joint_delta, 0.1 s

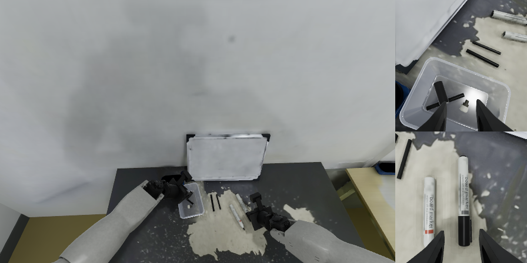R joints -16 -46 67 86 -59 -18 -19, 464 -200 83, 52 21 -82, 39 -92 1, 35. L joints 13 32 -43 -77 16 25 31, 531 101 137, 30 -59 -75, -82 -56 11, 30. Torso joints -30. Base. Camera 161 62 1001, 65 0 -76, 1 -100 2

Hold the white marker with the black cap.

R499500500500500502501501 L500500500500500500500501 B500500500
